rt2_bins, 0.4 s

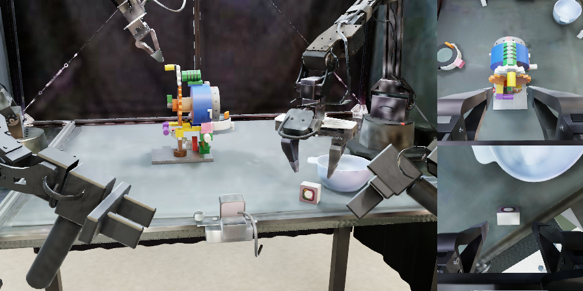R -261 -174 77, 0 -1 -100, -61 -79 1, 60. L 65 123 262, 0 -59 -81, -100 -1 0, 44. Camera -1022 106 369, 95 -11 -30, -12 -99 0

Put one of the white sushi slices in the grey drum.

0 128 127 119 128 127 127 3 128 128 128 128 128 128 70
